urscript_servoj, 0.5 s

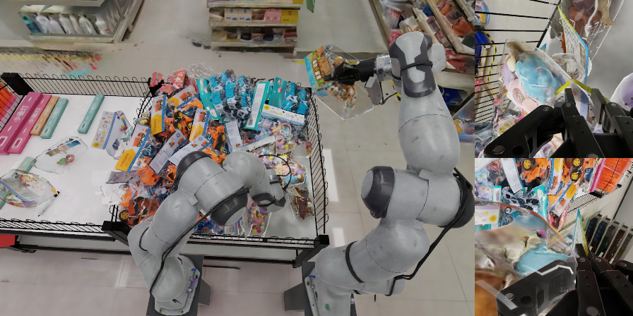R joints -7 7 -8 -94 60 99 -29, 650 -251 649, 26 80 -53, -18 58 79, 0. L joints -52 31 6 -123 -155 162 67, 424 -121 158, 39 -57 -72, -43 58 -69, 24. Camera -129 46 1343, 51 3 -86, 5 -100 -1
servoj([-0.1215, 0.1221, -0.1347, -1.6370, 1.0528, 1.7204, -0.5076]) # right
rq_move(254) # right
servoj([-0.9064, 0.5411, 0.1011, -2.1397, -2.6995, 2.8224, 1.1762]) # left
rq_move(185) # left

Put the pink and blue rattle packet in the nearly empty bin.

rq_move(255) # right
servoj([-0.8998, 0.5346, 0.0957, -2.1427, -2.6880, 2.8275, 1.1648]) # left
rq_move(255) # left
